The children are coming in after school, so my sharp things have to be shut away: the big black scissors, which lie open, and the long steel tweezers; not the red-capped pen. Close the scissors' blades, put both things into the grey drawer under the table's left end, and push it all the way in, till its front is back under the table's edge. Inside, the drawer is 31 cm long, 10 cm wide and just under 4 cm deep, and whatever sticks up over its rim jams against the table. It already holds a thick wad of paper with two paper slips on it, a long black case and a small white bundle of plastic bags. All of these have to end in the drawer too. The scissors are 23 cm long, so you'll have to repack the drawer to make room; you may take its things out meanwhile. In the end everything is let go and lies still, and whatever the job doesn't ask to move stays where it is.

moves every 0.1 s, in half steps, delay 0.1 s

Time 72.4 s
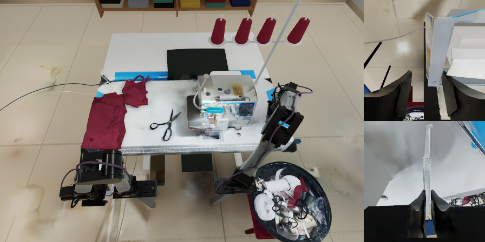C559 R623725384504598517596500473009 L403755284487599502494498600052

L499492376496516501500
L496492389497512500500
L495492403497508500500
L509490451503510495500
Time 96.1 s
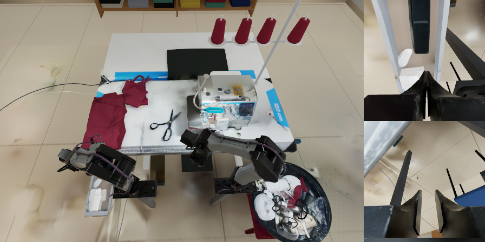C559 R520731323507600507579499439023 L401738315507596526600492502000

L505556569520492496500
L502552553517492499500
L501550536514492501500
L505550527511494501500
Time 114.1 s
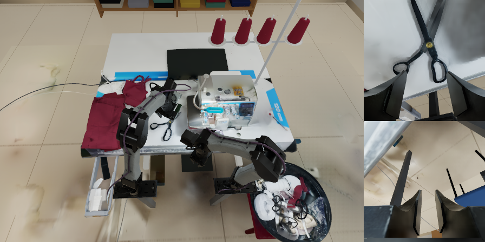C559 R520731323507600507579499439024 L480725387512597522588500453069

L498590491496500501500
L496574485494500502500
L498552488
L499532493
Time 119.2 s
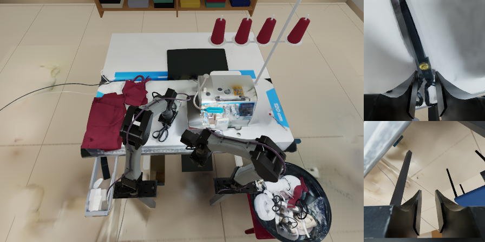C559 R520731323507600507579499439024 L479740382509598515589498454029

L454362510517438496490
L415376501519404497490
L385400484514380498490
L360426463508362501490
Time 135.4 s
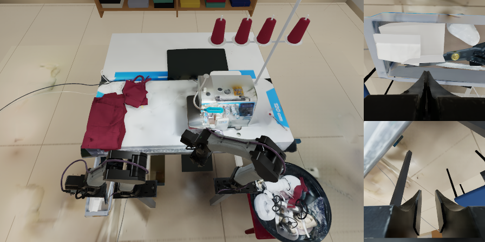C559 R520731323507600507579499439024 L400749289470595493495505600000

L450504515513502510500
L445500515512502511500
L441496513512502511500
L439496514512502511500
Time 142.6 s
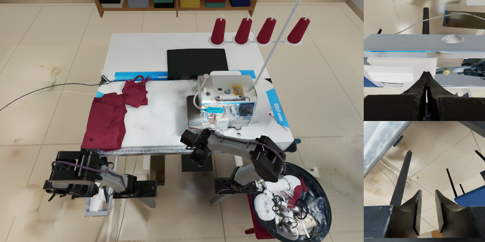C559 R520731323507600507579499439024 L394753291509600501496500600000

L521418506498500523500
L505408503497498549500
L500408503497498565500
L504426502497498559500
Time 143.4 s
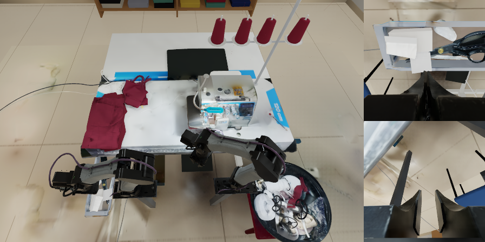C559 R520731323507600507579499439024 L396733291468595499497499600000

L497492500
L497492500
L496492501
L496492501
L497494500
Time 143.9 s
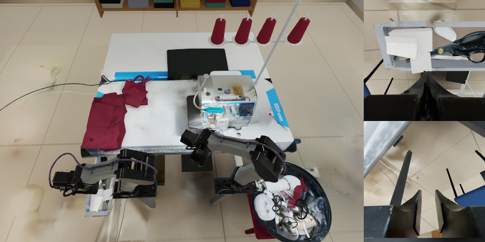C559 R520731323507600507579499439024 L396733291467595499496499600000

hold
hold
hold
hold
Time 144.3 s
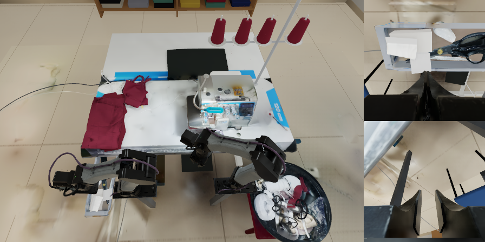C559 R520731323507600507579499439024 L396732292466594499496499600000

L508520494500496490540
L517540486502492480540
L526560481503488472540
L531570477503486469530
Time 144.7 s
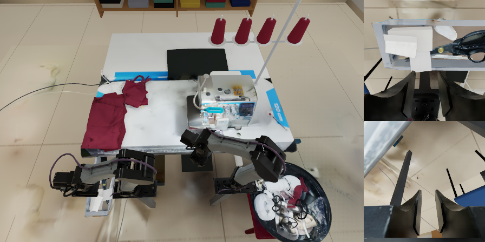C559 R520731323507600507579499439024 L398735291473596499494499600041

L514560483500490482525
L498552486499494493512
L492546491
L491544492500498503500
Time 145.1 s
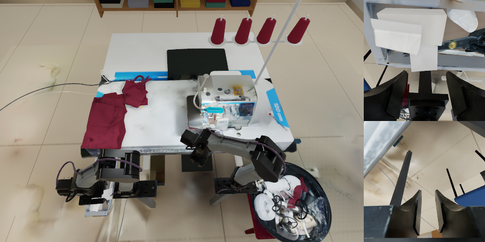C559 R520731323507600507579499439024 L404746289487599499489499599068

L489538493
L486534493
L488530495500498503500
L492528494
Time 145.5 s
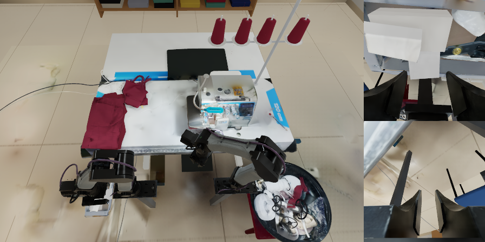C559 R520731323507600507579499439024 L405750289488599499489499599068

L493522495
L495516494
L498512494
L499508496
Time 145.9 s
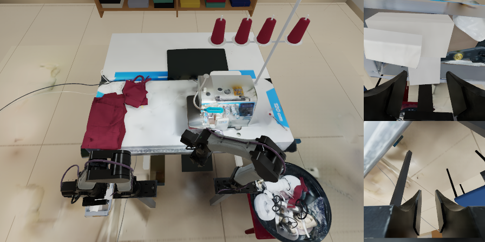C559 R520731323507600507579499439024 L404752289486599499488500599068

L499508496
L499508496
L499508496
L500504497
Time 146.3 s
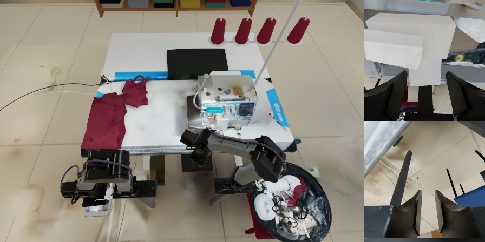C559 R520731323507600507579499439024 L404753289487599499488500599068

hold
hold
hold
L502502499499502498492
L502502499499502498492
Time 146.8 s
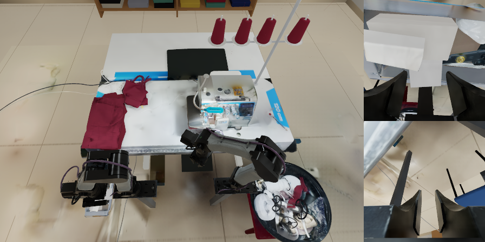C559 R520731323507600507579499439024 L404753288487599499487500599067

L502502499500502500488
L502502499500502500493
L500500500500502500493
hold
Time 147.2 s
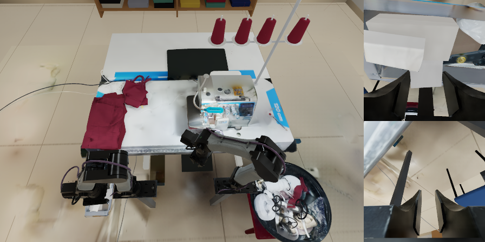C559 R520731323507600507579499439024 L404753288487599499488500599053

hold
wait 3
L502500499502500499500
L506500501500498497500
L504494502
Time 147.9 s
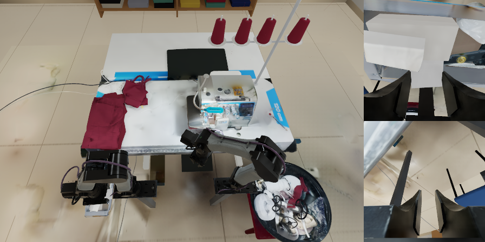C559 R520731323507600507579499439024 L404753288487599499488500599052

L501488504500494497500
L502484514
L499480524
L497478531500496500500
L493476532500498500500
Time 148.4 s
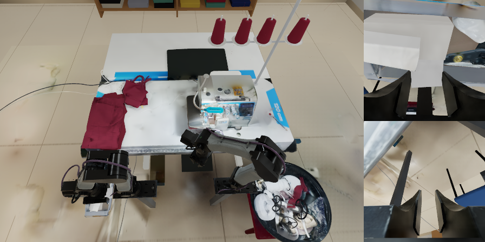C559 R520731323507600507579499439024 L404753291487599499489499599052

L494478521
L494482508498494501500
L494484502498492501500
L493484501498494501500
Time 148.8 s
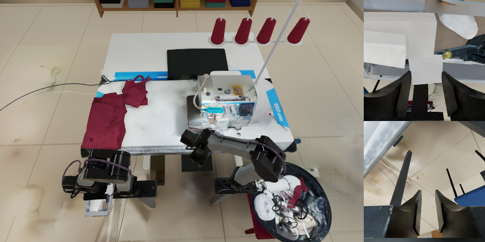C559 R520731323507600507579499439024 L404752293488599500490499600052

L493484501498494501500
L493484501498494501500
L494486499
L496492498
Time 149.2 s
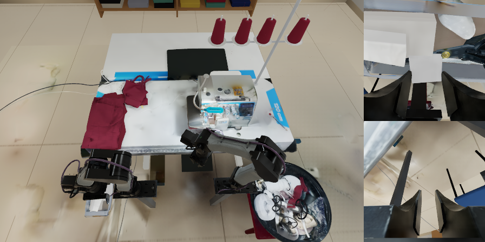C559 R520731323507600507579499439024 L403751294487599500489499599052

hold
hold
hold
hold
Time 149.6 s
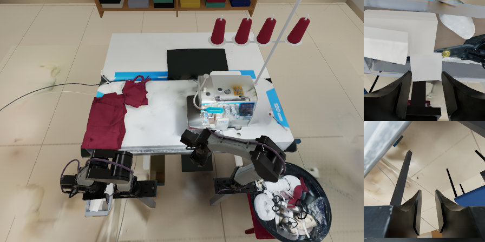C559 R520731323507600507579499439024 L403750293488599499487499599052

hold
L493500501500500503512
L490498500499500506512
L491506502500500503508
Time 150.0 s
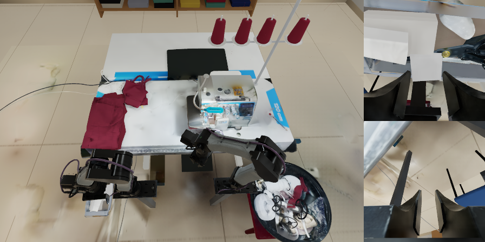C559 R520731323507600507579499439024 L403750293487599499487499599063

L493516501501500502500
L498524501500500497500
L503530500502500493500
L501526502502500496491
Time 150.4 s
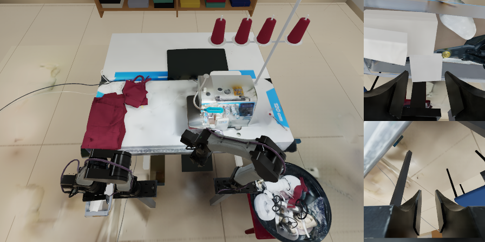C559 R520731323507600507579499439024 L404751294489599499487500599063

L500520503502500499491
L500514503503500500494
L501512502
L501512502
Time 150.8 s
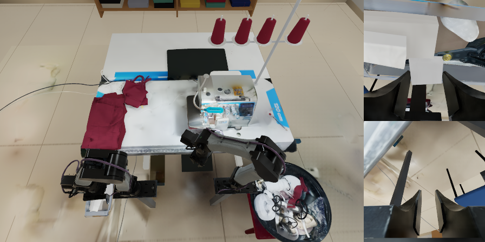C559 R520731323507600507579499439024 L403752293490600499487500599055

L501512502
L503510503502502499494
L503508503502502499494
L505506503
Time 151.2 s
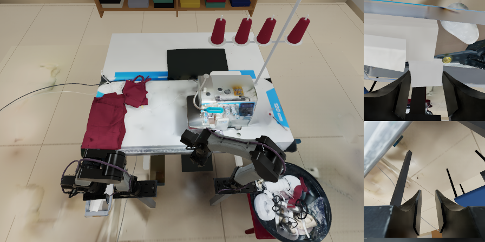C559 R520731323507600507579499439024 L403753293490600499487500599052

L506504501
L506504501
L506504501
L511502501
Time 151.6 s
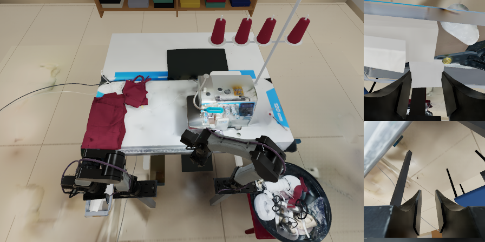C559 R520731323507600507579499439024 L403754293490599499487500599050

L516500500501498494500
L504490505500496500500
L491480508498494507500
L482476522498498517500
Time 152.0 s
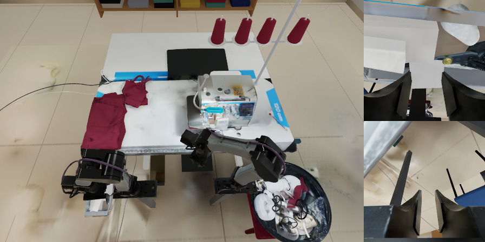C559 R520731323507600507579499439024 L403754294490599499487500599050

L475474536498500525500
L469478538497502531500
L462482532494498534500
L459486523496498532500
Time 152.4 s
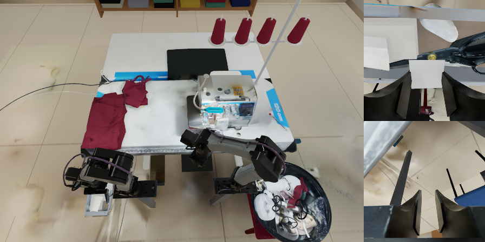C559 R520731323507600507579499439024 L402752300481598500492498600050

L460486520496498529500
L465486511496496524512
L470484504497494518512
L488486495495494509512
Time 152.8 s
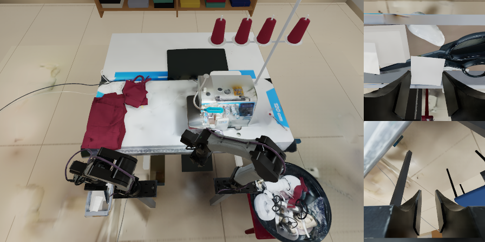C559 R520731323507600507579499439024 L400752303473596500495499600061

L504488489494494502505
L507464489494500499500
L505440491494506499500
L494414474497508503489
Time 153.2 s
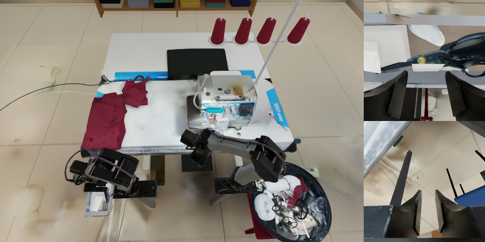C559 R520731323507600507579499439024 L400751303473596499495499600066

L480396460499506508489
L479402450499502508468
L486414452499502506474
L499444470500506500484
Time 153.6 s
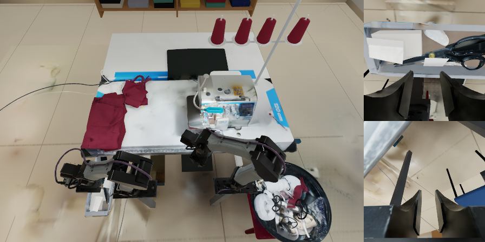C559 R520731323507600507579499439024 L396738297466594498493500600038

L503462487500508500500
L503474500501508502500
L498474501503506503500
L494474502501504504500
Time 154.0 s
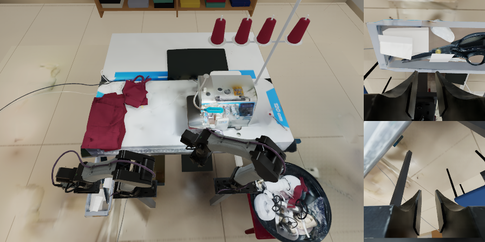C559 R520731323507600507579499439024 L397736294469595498494501600030

L493474501501502504500
L490478500502502506500
L493486501
L497494500
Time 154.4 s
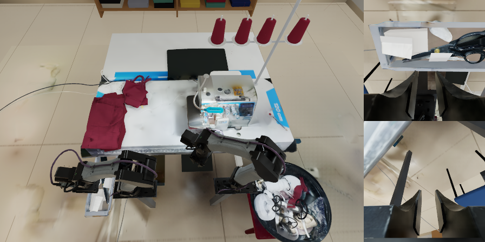C559 R520731323507600507579499439024 L396733294467594499496500600030

hold
hold
hold
hold
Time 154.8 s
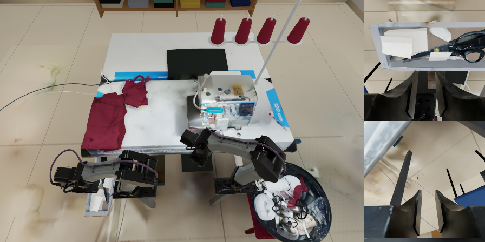C559 R520731323507600507579499439024 L396732294467594499496499600030

hold
L502506475504514492494
L506514451510528484494
L512526405517522470486
L520536383522518458490
L507540361525510461486
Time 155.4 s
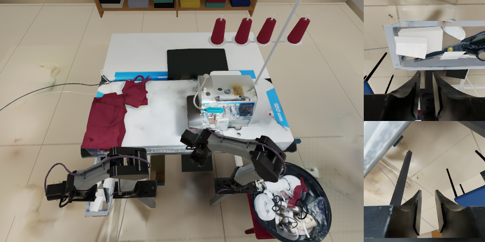C559 R520731323507600507579499439024 L396735278479598505494494600015

L493542357526508465492
L485558382521508478489
L486574411516506484495
L505590475515506487500
